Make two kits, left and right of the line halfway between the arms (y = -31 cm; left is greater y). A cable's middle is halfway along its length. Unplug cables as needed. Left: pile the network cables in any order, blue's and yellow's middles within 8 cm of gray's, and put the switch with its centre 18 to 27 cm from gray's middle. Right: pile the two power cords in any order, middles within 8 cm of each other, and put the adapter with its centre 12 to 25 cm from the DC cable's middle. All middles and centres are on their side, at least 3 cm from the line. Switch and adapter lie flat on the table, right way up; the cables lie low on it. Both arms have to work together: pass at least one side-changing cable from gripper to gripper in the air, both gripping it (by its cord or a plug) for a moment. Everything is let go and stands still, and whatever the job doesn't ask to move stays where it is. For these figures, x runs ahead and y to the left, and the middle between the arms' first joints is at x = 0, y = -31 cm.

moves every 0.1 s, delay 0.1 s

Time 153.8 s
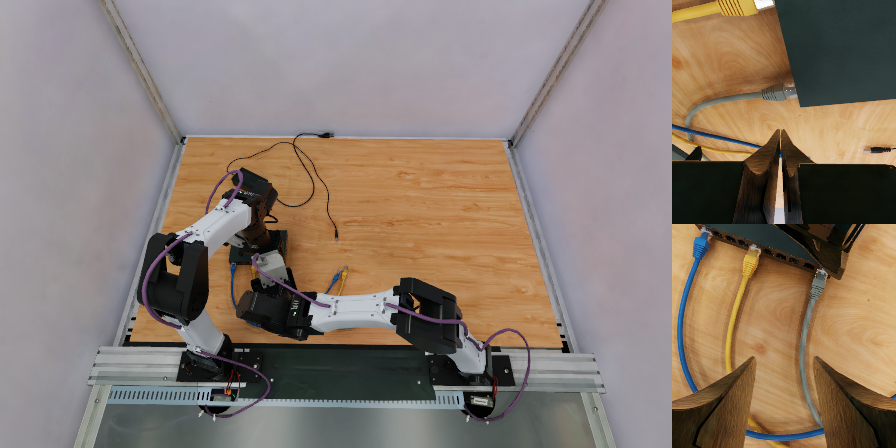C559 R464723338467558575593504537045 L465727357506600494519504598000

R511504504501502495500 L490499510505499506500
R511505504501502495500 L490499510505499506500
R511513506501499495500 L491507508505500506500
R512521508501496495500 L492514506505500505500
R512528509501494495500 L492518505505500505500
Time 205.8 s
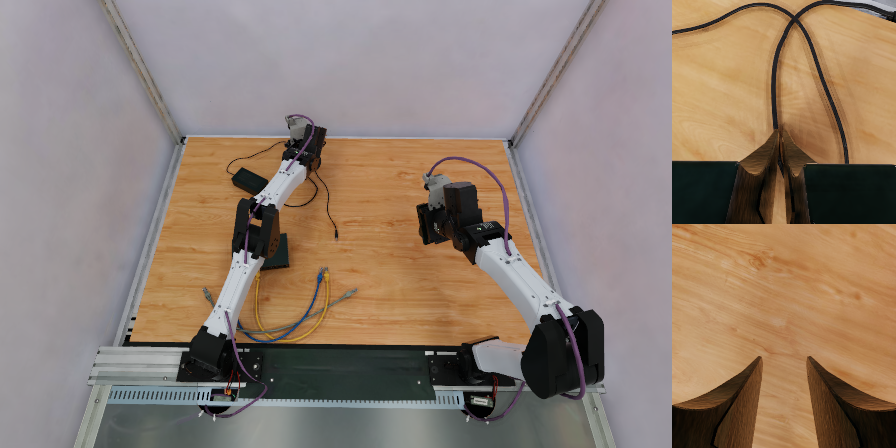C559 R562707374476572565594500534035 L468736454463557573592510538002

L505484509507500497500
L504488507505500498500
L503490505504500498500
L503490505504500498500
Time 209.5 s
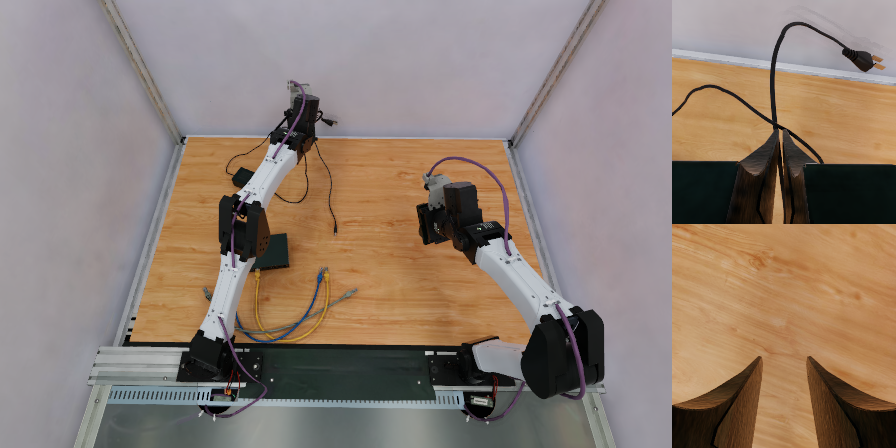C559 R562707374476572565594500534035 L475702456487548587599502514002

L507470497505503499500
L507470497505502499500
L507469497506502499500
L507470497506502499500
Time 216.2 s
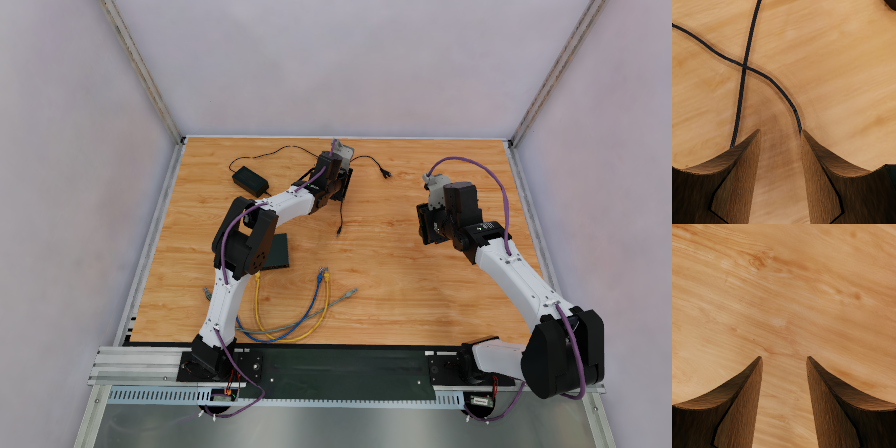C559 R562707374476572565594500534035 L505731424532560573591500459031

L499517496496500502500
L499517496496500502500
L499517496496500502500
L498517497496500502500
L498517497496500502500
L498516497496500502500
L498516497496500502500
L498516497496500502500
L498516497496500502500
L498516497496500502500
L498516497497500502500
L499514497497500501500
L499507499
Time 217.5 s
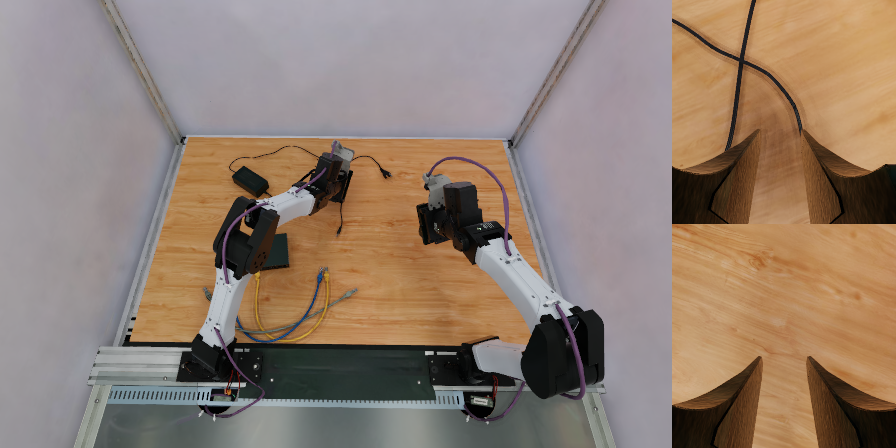C559 R562707374476572565594500534035 L505734424532562572591500459031

L500502499
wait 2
R494502502500502500500 L498487498
R488503504499504500500 L496472496
R483504506498505500500 L490459495500498500500
R480503508498507501500 L485443497502495499500
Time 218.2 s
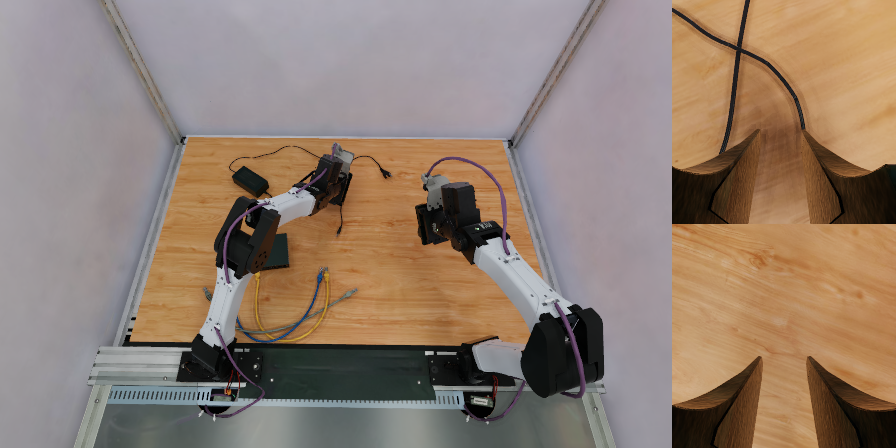C559 R561709374477573564594500533035 L504736422531565570591501459031

R481498511500508501500 L482430501505493497500
R478497513500510501500 L471436507506486497508
R473498515499512501500 L460450511507479497508
R468501516498513500500 L448468514505473499512
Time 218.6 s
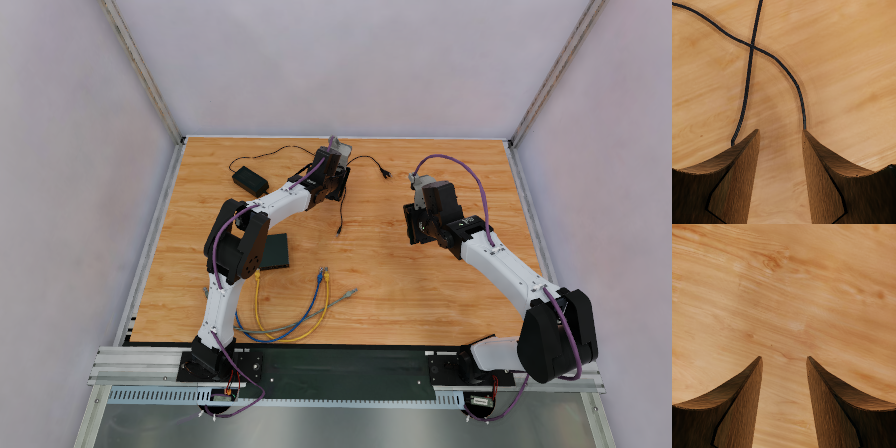C559 R554711375480576562596501529035 L501725420529565571592501462036

R468503515497515500500 L441481513504469499507
R470504513497516500500 L439487510503468500510
R472505511496517499500 L440488508504468500506
R472505510496517499500 L441483509505468500510
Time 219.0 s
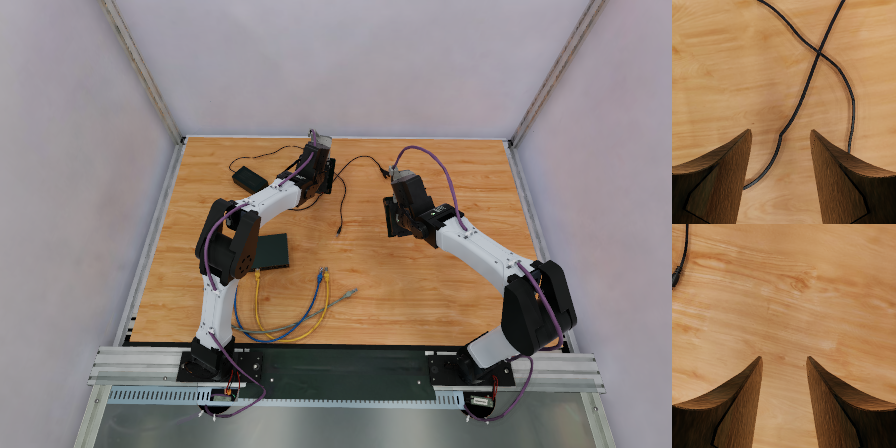C559 R542713380485578561598502520035 L488723424510564576599502485048

R472506509495516499500 L441481509506467499507
R473507508495516498500 L439480509507467499511
R474508507494516498500 L439480508507466500506
R474508506494516498500 L439481508507467500510
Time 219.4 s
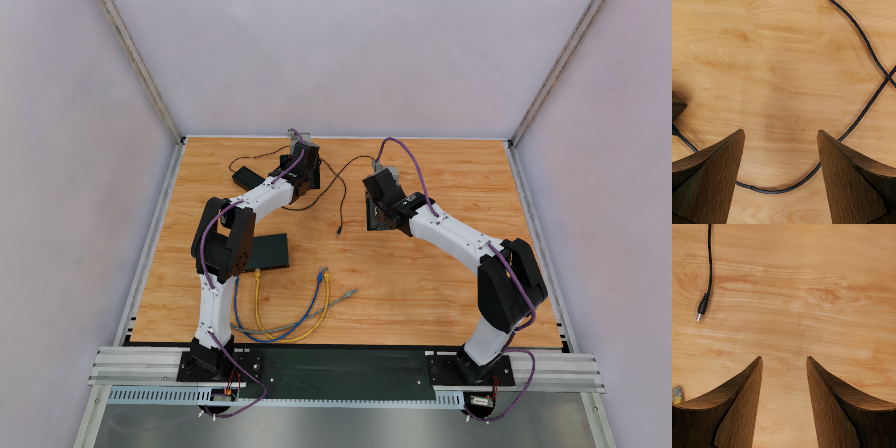C559 R531715384492580559600504509035 L473724426489562577599503511060

R474509505494516497500 L440482508506467501506
R475509504494516497500 L441481509507467500510
R475509503494516496500 L441482511507466501506
R477509502494515496500 L440491509505466501510
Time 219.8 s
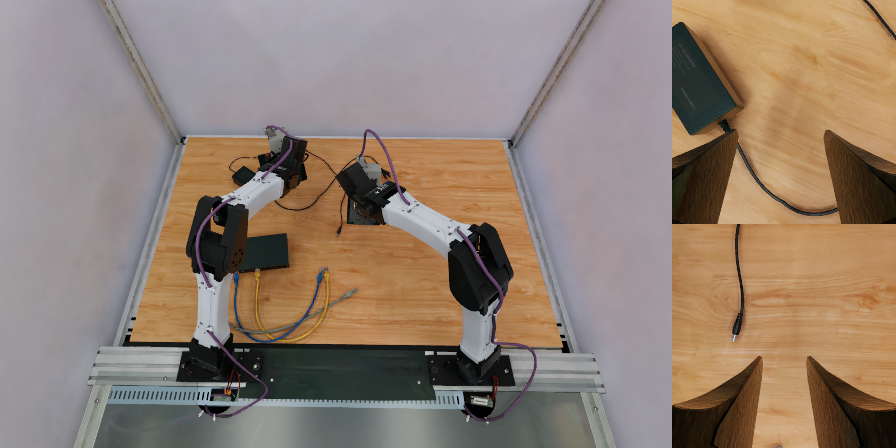C559 R519717388498583556600505497035 L459720429469559574593502538071

R480509501494514495500 L442499505502468502507
R490507498495511495500 L454503500501475503505
R496506496495510495500 L459501498501478503506
R500505494496509495500 L465497498501480503506
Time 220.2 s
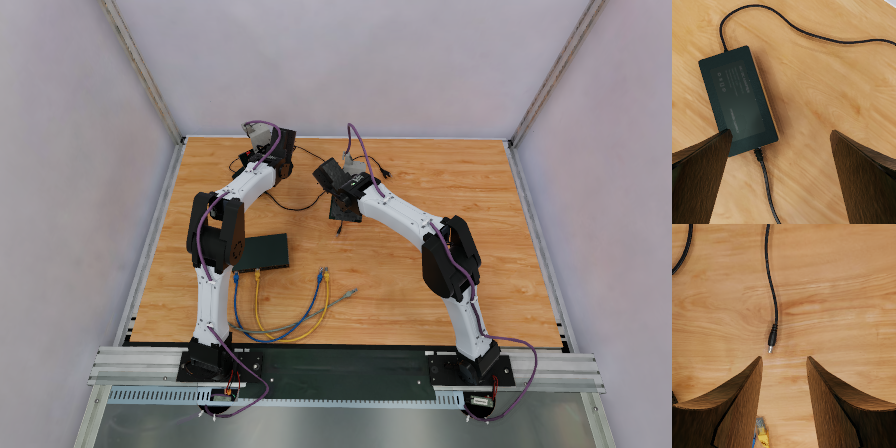C559 R510720391503585552599505487035 L445720432451558565581501559080

R498503496497508495500 L466495501502481503500
R497504496498506495500 L468495500502482503500
R500504494498504494500 L471497497501485503500
R502503494498504494500 L474497496501487503500
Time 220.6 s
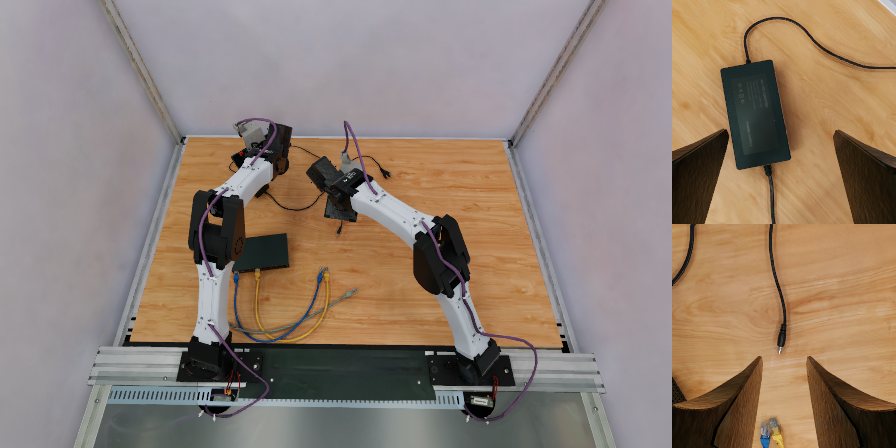C559 R508721391506586550598504481035 L440720433444557560573500569085

R502502496498504494500 L477497497501488503500
R501501497498504495500 L477496498501489503500
R501503496498504495500 L477496499501488504500
R502504495498504495500 L476496498501488504500
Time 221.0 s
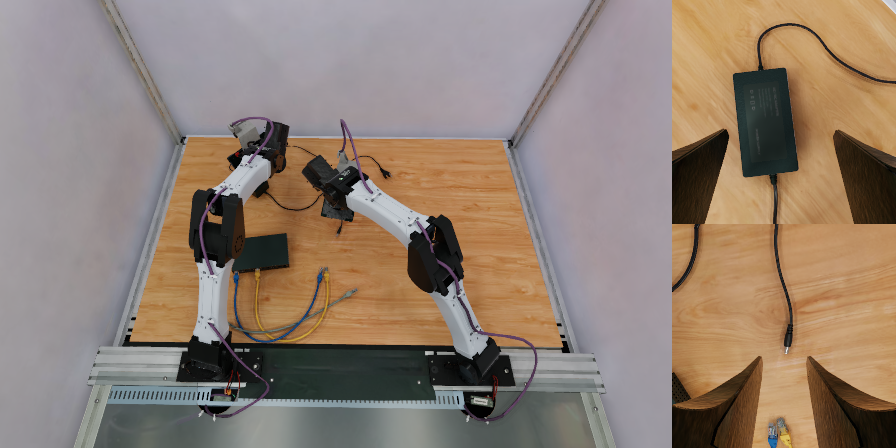C559 R506721392507587549598504479035 L437720433440558556568500573085

R502503494498503495500 L478496498501489504500
R503502495499502495500 L481496497501491504500
R505502494499502495500 L483496496501493504500
R506501494499502495500 L485495497501494504500
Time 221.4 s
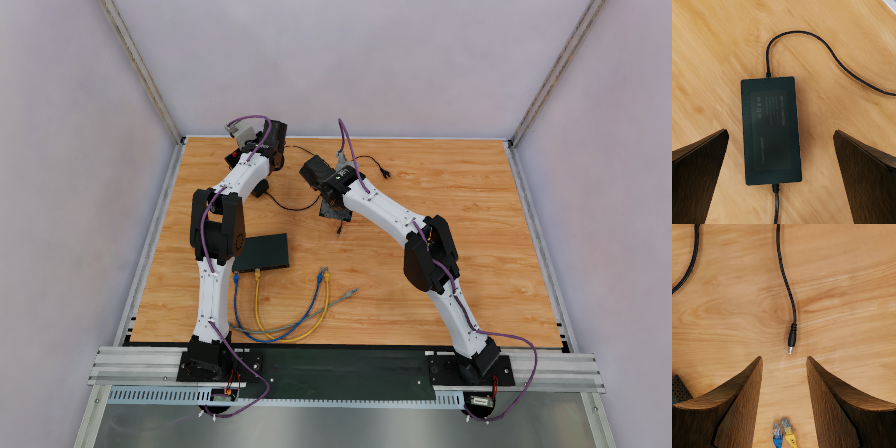C559 R505721392508588548597504478035 L435720433438557553565500576085

R506501495500502495500 L486495497501494504500
R505501495500501495500 L486495497501494504500
R505501496500501495500 L486495497501494504500
R505501495500501495500 L486495497501494504500
R505501495500501495500 L486495497501494504500
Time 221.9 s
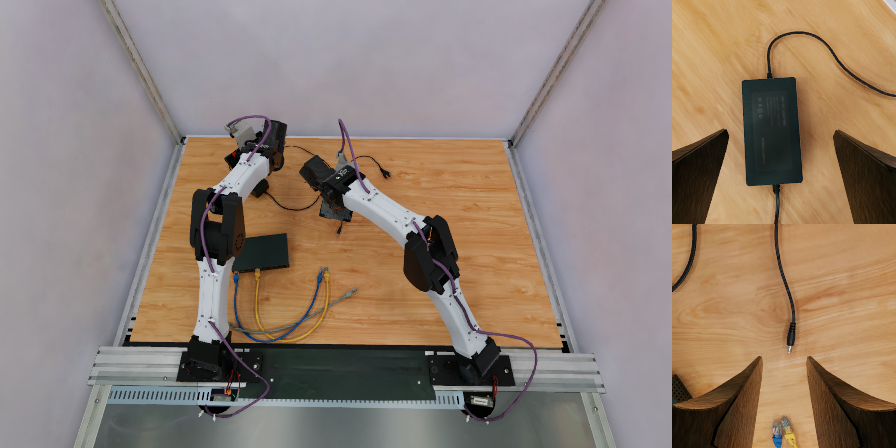C559 R505721392508588547597503477035 L434720433437557553564500577085

R505501495500501495500 L487496498501495503500
R505501496500501495500 L491497499501496502500
R505501496500501495500 L495498499
R504501496500501496500
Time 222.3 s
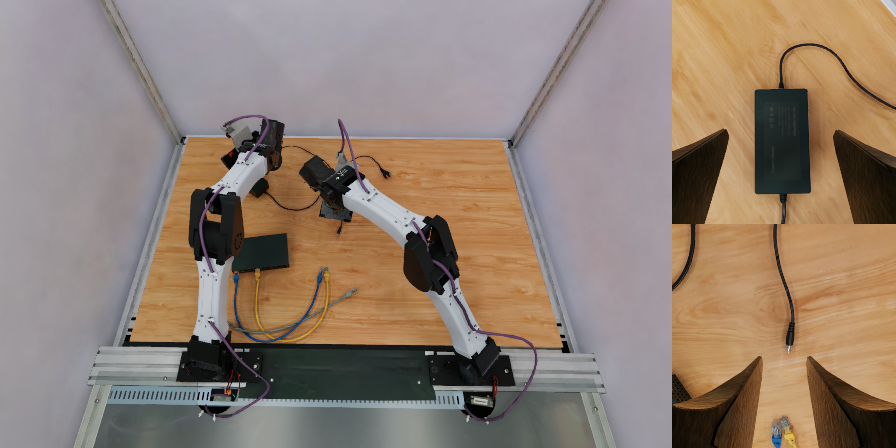C559 R505721391509588547597502477035 L431719433433555550561501579085

R504501497500501496500
R504501498500501497500
R504501498500501497500
R504501498500501497500
R504501498500501497500
R503501497500501497500
R504501498500501497500
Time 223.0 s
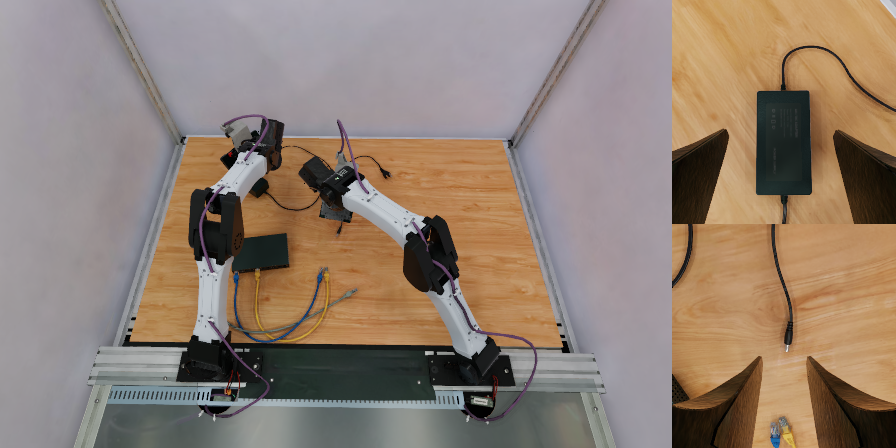C559 R505721391510587548597502477035 L431719432433555550560501580085

R503501497500501497500
R503501498
R502501498
R502501498
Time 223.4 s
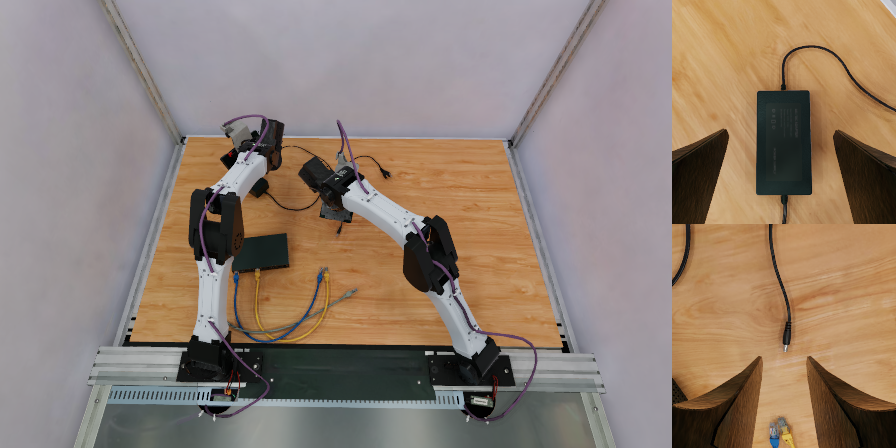C559 R506721391511587548597501477035 L431719432433555550560501580085

R502501498
R502501498
R502501498
R502509500 L500510501
R502518502500502498500 L499519502
R502526503 L498528502
R503534504499502498500 L498535502
R504536504499502498495 L497537500499499500500
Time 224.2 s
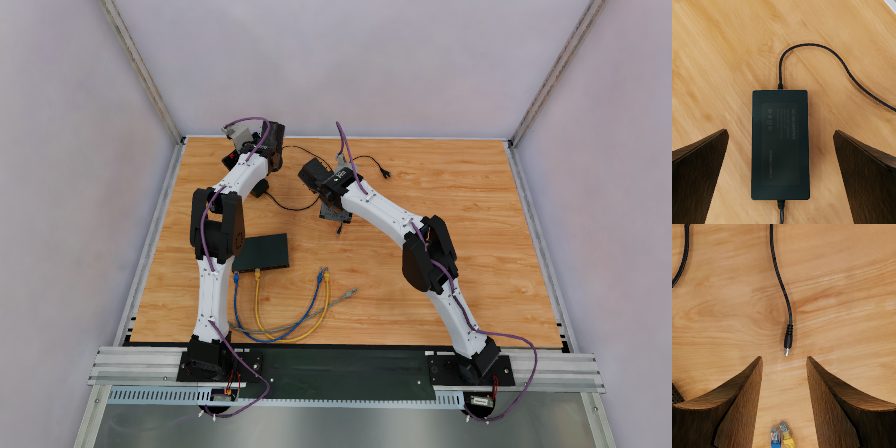C559 R506724391511587548597501476035 L431723433433555550560501580085

R504532505500502499495 L496534501
R502524504 L496524501
R502520504 L496519500
R502518504 L496516500
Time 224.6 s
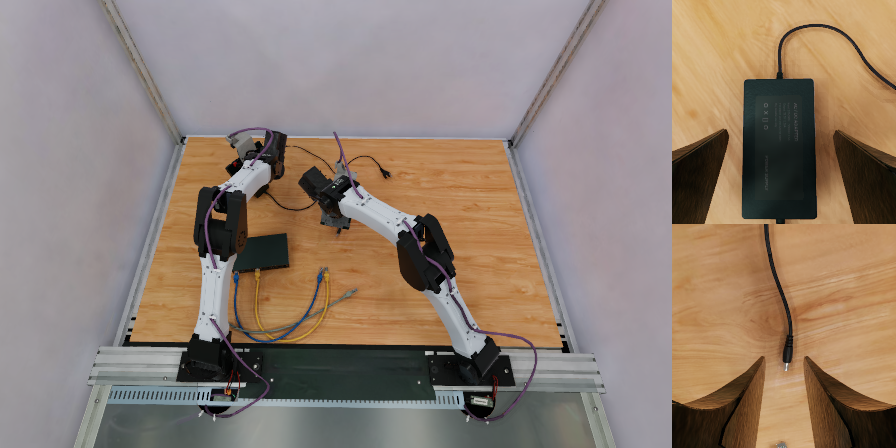C559 R505731392512588547597500476030 L431731433433555549560502580085

R504517502 L497514499
R505518501 L497516498
R505517501 L497517497
R505517501 L497516497
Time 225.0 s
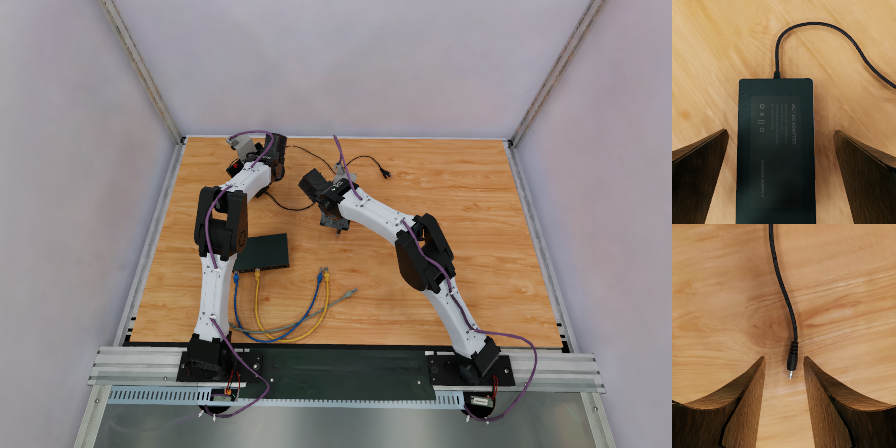C559 R505734392511587548597501476030 L431733434433555550560501580085

R506518501 L497516497
R506519500499502498500 L497516497
R506518500499502498500 L497515497
R506516500 L496513497
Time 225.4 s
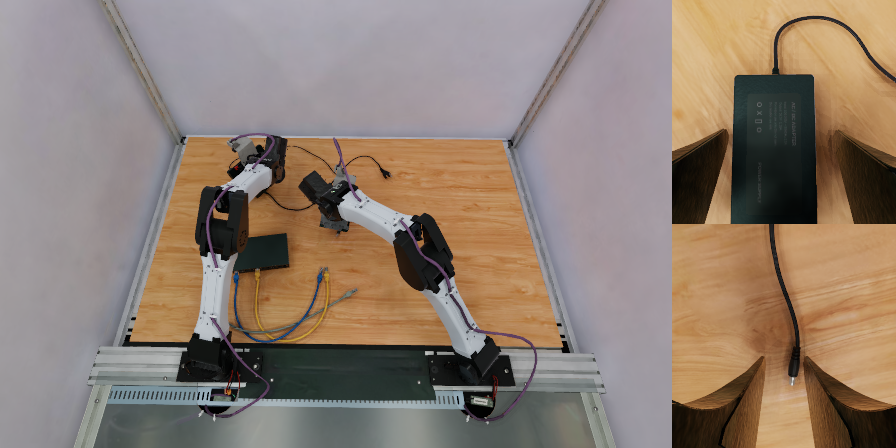C559 R505736392511587548597501476030 L431736434433555550560501580085

R507513500 L496511497
R507510499 L497509496
R507509499 L497508496
R507509499 L497509496
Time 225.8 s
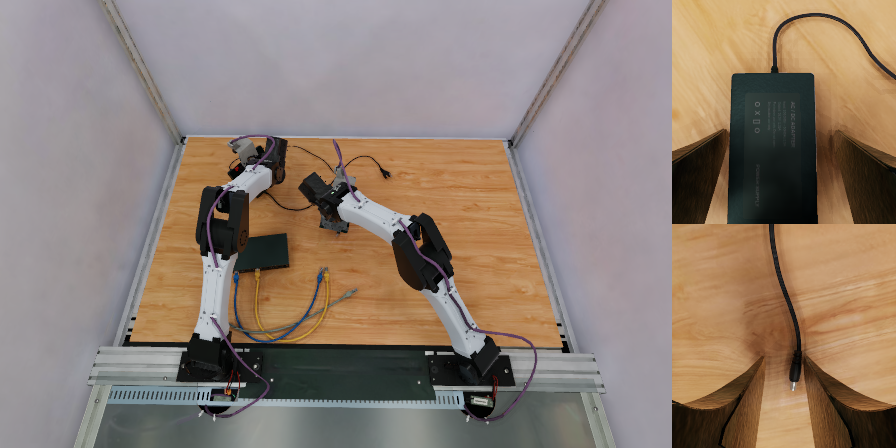C559 R505738392511587548597501476030 L431737434433555550560501580085

R507509500 L497508496
R507508500499502498470 L497508496499499500460
R507508500499502498470 L497508496499499500460
R507508500499502498482 L497508496499499500460
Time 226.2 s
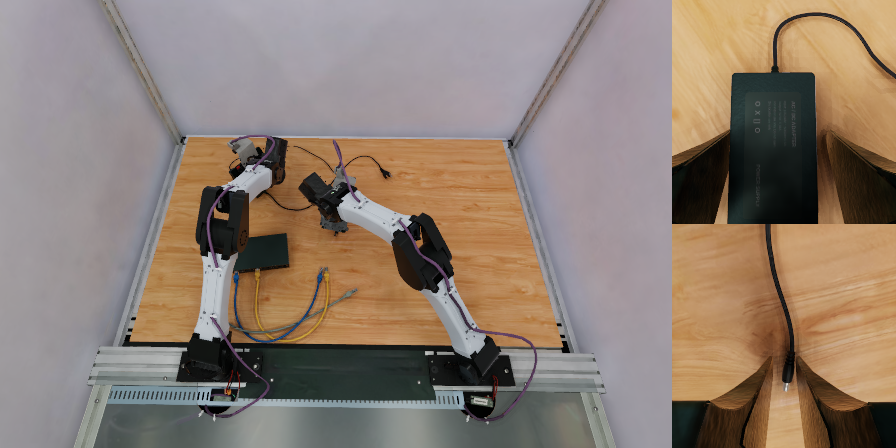C559 R505738392511587548597501476013 L431737434432555550560501580064

R507509499499501498493 L497508496499500500460
R507508499499501498493 L497508496499500500460
R507508499499501498493 L498508496499500500460
R507508499 L498508496
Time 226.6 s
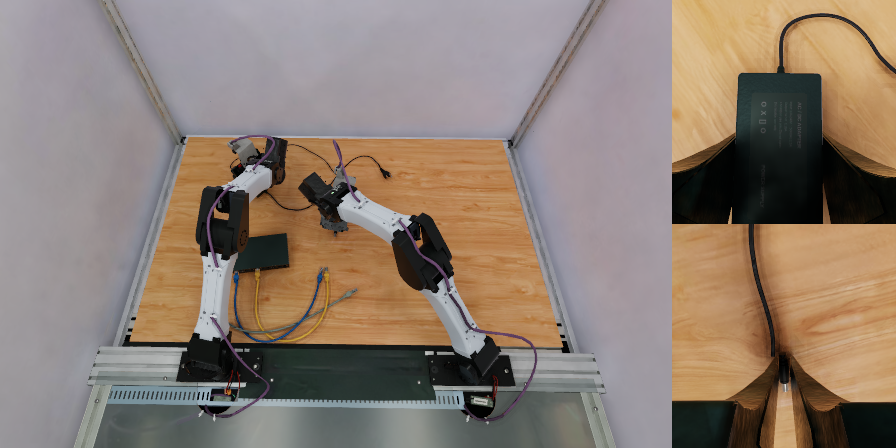C559 R505738393511587548597501476008 L430737434432554549559501580056

R507508499 L497508496
R507509499 L497508496
R506508499 L497508496
R506508499 L497508496
R506508499 L498508496
R506508499 L498507496
R506508499 L499507496
R506508499 L499508496
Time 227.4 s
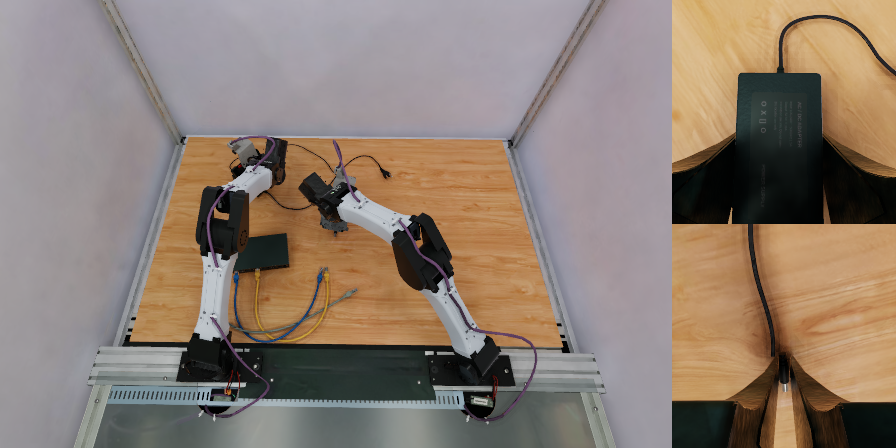C559 R505738393511587548597501476008 L430737434431553550559500581056

R506503499 L499508496
R506497499 L499508496
R506492499 L499507496
R506486499 L499508496
R506481499 L499507496
R506476500 L499507496
R503477502 L499507496
R501481502 L499507496
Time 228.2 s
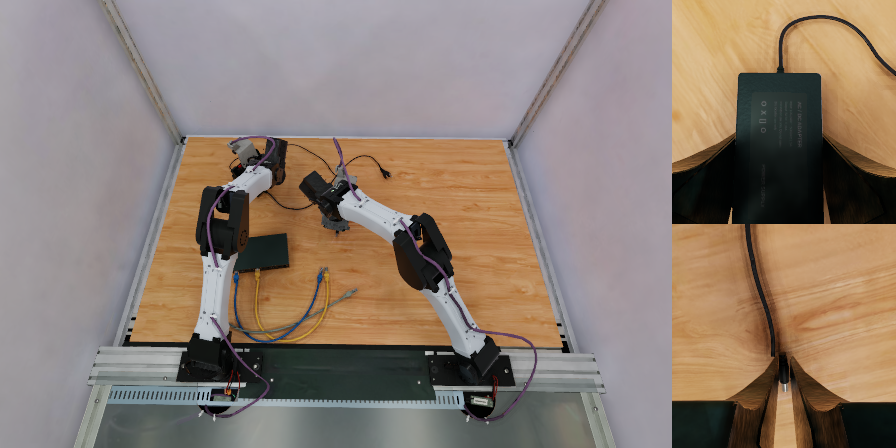C559 R506736392513588546597499475008 L430737434431553550559500581056

R501485501 L499508496
R500486502 L499507496
R499485503 L499507496
R499485503 L499507496
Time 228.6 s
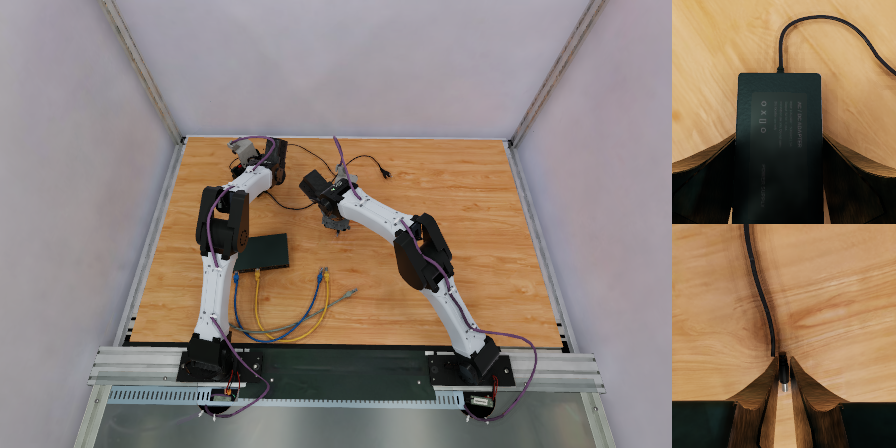C559 R506735392514588545597498475008 L430737434431553550559500581056

R499485503 L499508496
R499486503 L499507496
R499486503 L499507496
R499486503 L499507496
R499486503 L499507496
R499486503 L499507496
R499487503 L499508496
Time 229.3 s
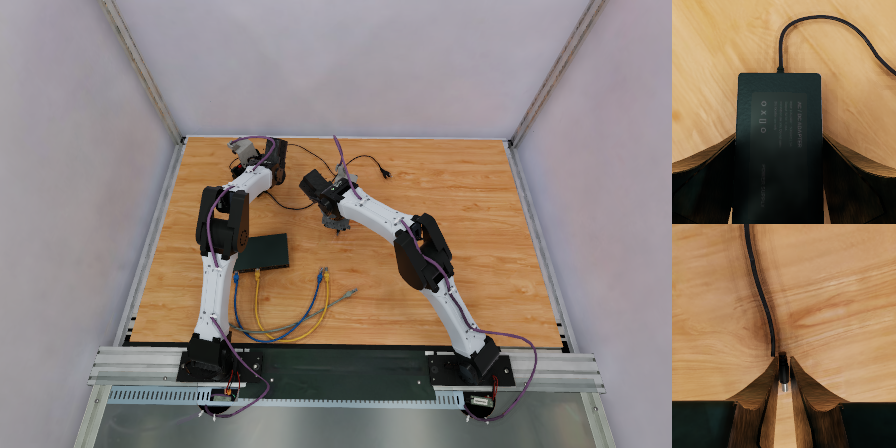C559 R506735392514588546597498475008 L430737434431553550559500581056

R499489502 L499508496
R500493501 L499507496
R500494501 L499507496
R500494501 L499507496
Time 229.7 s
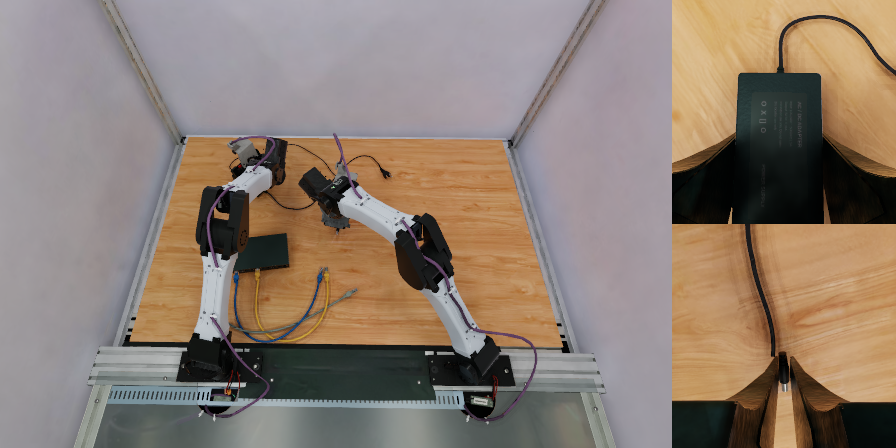C559 R506733392514588546597498475008 L430737434431553550559500581056

R500494501 L499507496
R500494501 L499507496
R500494501 L499508496
R500494501 L499507496
R500494501 L499507496
R500494501 L499508496
R500494501 L499508496
R500494501 L499507496
R506487499 L503494493
R513480496 L506480491498503499490
R521475494 L511467488498504499490
R528475490 L516454485498505499490
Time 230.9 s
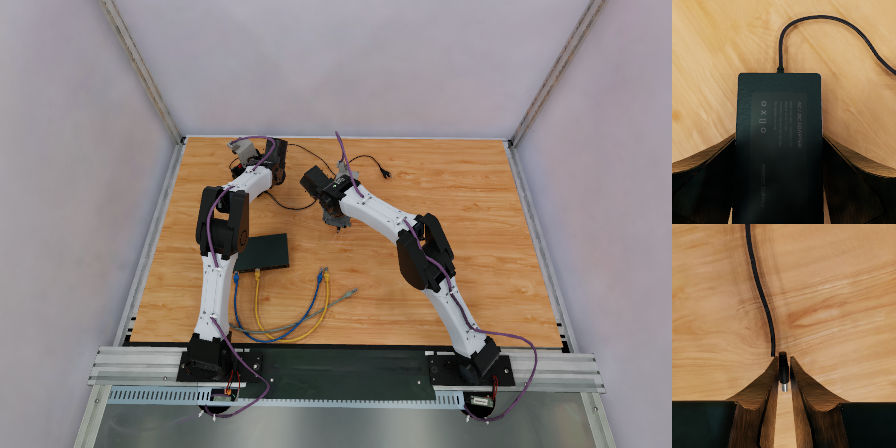C559 R508731392514587547597499474008 L430737434431553549559501581056

R529480490 L520443486499506499490
R531490489 L532438487502507498490
R531498490499496499493 L543437488505509497490
R531502490499495500493 L547440488506509497490
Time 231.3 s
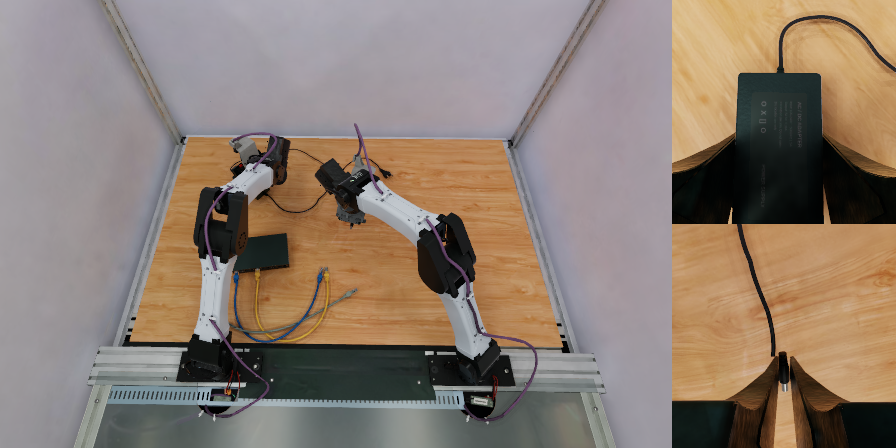C559 R518723390515587547596499471008 L433732428432556548561507579056

R530501492500495501493 L550451486506509497490
R528500494501495502493 L548461484505508497490
R526501494501494503493 L547468482505507498490
R525503494500494503493 L546469482505507498490
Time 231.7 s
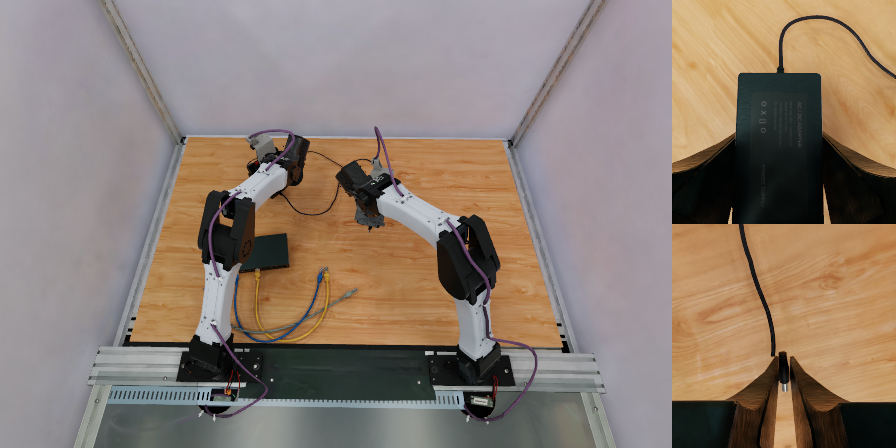C559 R531722387517587546596496471008 L448725425438556554569506572056

R525504493500493503493 L546467483506506498490
R525505493500493503493 L545463484507506498490
R525505492500493503493 L545461485508506498490
R525504492500493503493 L544459485508506498490
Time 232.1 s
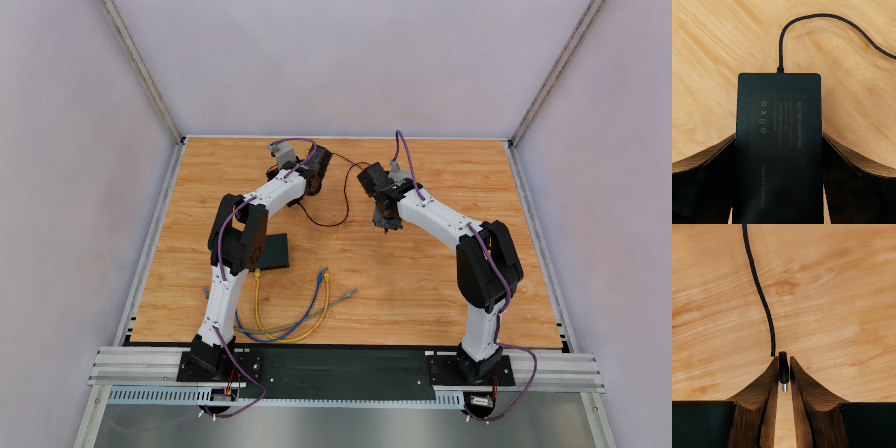C559 R542722385517587547596496471008 L463727419443558558575508566056

R524504493500493503493 L544458486509505498490
R524506491500493503493 L544457488509505498490
R524506489500494503493 L545456491510506497490
R524507488499494503493 L546457493510506497490
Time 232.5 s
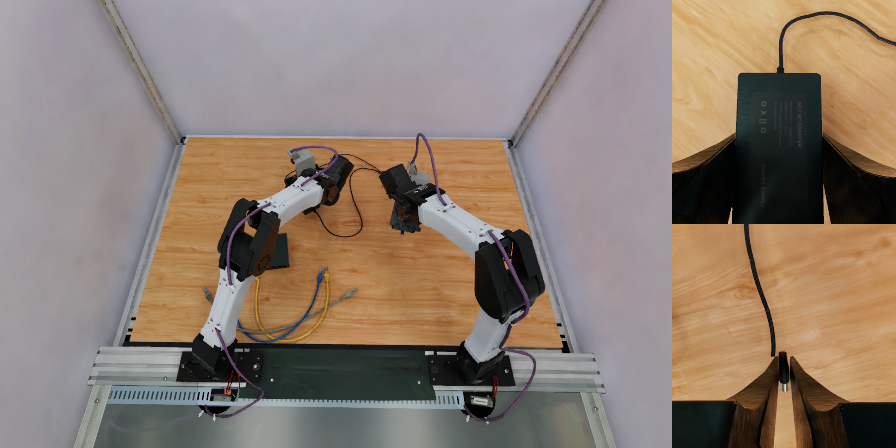C559 R553721382517587547596497472008 L476726413448559562580508560056

R523507486500494503493 L546463492508506498490
R522508484500494503493 L546466492507507499490
R521509481500494503493 L546472492507507500490
R517509479500495503493 L545482491505508501490
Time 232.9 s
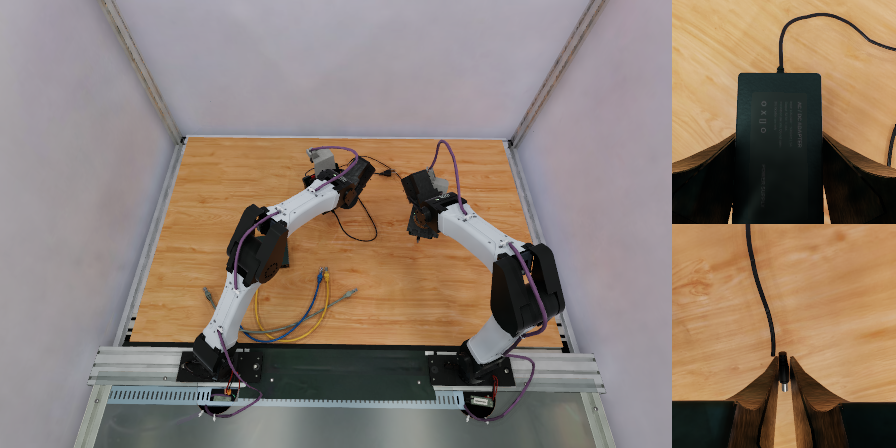C559 R563722378517587547596497471008 L491720410456558569585502553056

R515509477500496503493 L545486490504508501490
R513510475500497503493 L546485492504508501490
R508511471499498503493 L547482494504509500490
R504512469499499503493 L548480494504510500490
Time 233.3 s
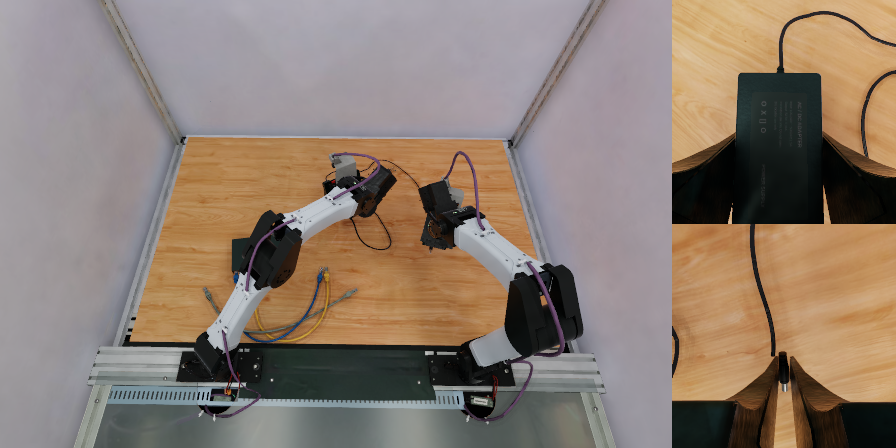C559 R571722370517587547595498469008 L505722407462557572589503545056

R501513467499500502493 L547480494504510500490
R497514464499502502493 L548481493503511501490
R495515462499504502493 L549483493503512501490
R494515461498504501493 L547484492502512502490
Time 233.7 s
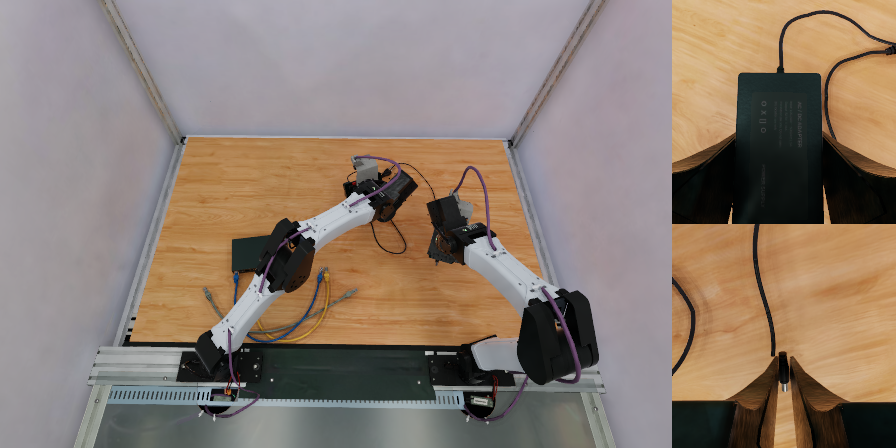C559 R573722361517586548594500467008 L520721406470556577593500537056

R496514470497504501493 L532484492501510502490
R498515471496505500493 L518488497501506502490
R499516471496505500493 L505492501500503502490
R498517467495505499493 L504492506
